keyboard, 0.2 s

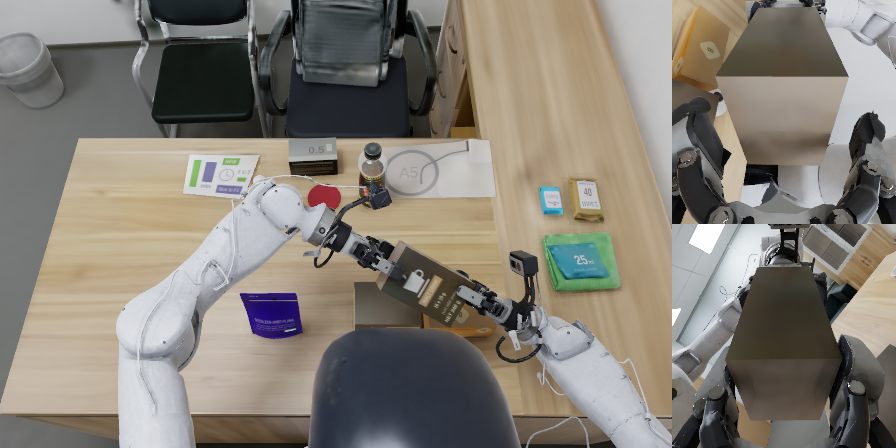R 208 938 355, -87 -34 37, -7 81 58, 77. L 95 907 379, 87 35 -35, 9 -80 -59, 103. Camera 1214, -2 89 46, 100 2 0

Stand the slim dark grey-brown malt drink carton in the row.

R> x41 L> d5 f2 s2 x13
